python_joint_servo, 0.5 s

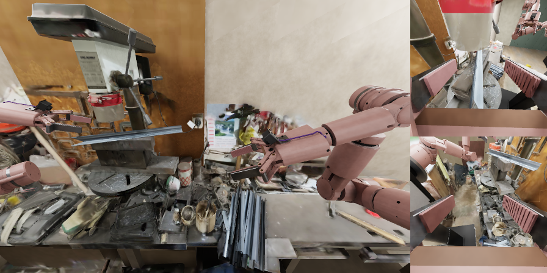R joints -29 81 105 -123 87 118 5, 335 -65 555, 11 88 -47, 99 -13 0, 81. L joints -144 -52 49 -96 -97 120 17, 485 406 589, 35 -87 -34, -93 -37 1, 81. Torso joints 270. Base. Head 0 26. Camera 51 -2 772, 90 1 -44, 2 -100 1
right.servo_j([-0.502, 1.408, 1.830, -2.144, 1.511, 2.054, 0.089])
right.gripper.move(0.081)
left.servo_j([-2.506, -0.907, 0.863, -1.669, -1.688, 2.100, 0.299])
left.gripper.move(0.081)
torso.move(0.270)
base.move(0.000, 0.000, 0.000)
head.move(0.000, 0.459)

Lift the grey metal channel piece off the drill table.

base.move(0.018, 0.000, 0.000)
